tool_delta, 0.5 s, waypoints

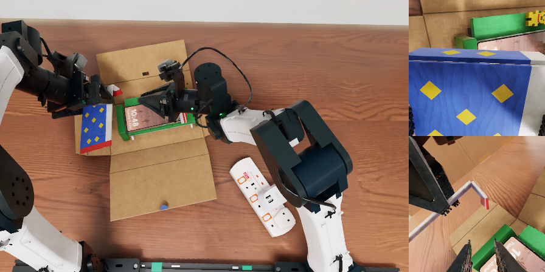R -147 609 357, -97 15 17, 22 48 85, 21. L -265 600 335, 42 89 16, 90 -43 7, 91. Camera 750, -1 92 39, 100 1 0

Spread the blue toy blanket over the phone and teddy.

R499500500500500500499 L493516495496501503485
